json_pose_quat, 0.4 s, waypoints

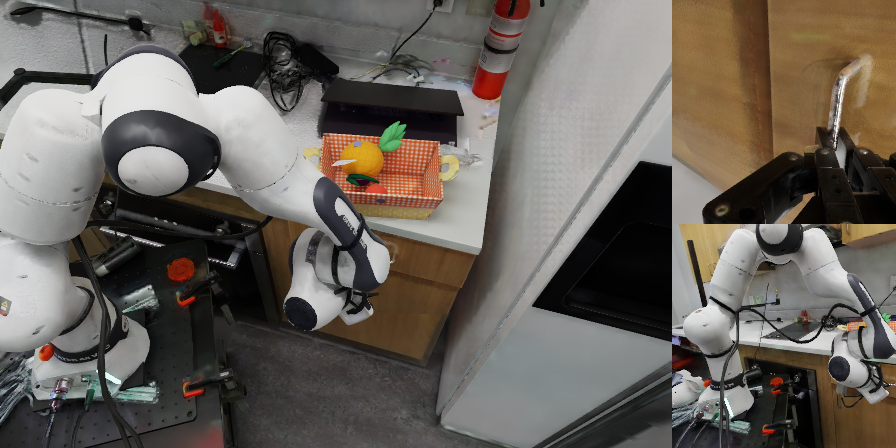R 589 100 84, 60 57 -56, 31 48 82, 9. Camera 352 -452 985, 15 59 -79, 97 -25 0
{"arm": {"position": [0.589, 0.100, 0.084], "rotation": [0.215, 0.291, 0.833, 0.418], "gripper": 0.009}}

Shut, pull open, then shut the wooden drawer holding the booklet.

{"arm": {"position": [0.603, 0.119, 0.083], "rotation": [0.215, 0.288, 0.836, 0.415], "gripper": 0.000}}
